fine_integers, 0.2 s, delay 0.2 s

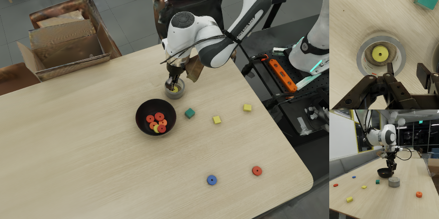R 647 -21 103, 5 1 -100, 66 75 5, 38. Camera 838 505 958, -12 -44 -89, -96 29 -1
64737,-2142,10287,10949,28952,515,3783

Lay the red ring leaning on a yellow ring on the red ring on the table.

68730,3785,10920,12737,27845,507,4489
